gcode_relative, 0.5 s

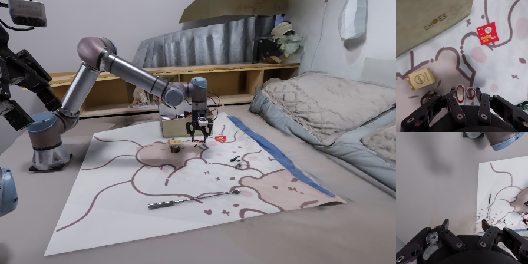R 379 -371 421, 48 0 -88, 1 100 0, 88. L 719 334 59, 0 0 -100, 91 -41 0, 58. Camera 570 -731 522, 12 93 -36, 99 -13 0

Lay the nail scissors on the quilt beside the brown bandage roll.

T1 G91 G1 X0.0 Y0.0 Z0.0 A0.0 B0.0 C0.0 S87.6
T2 G91 G1 X-5.4 Y0.4 Z-0.2 A0.0 B0.0 C0.2 S18.6
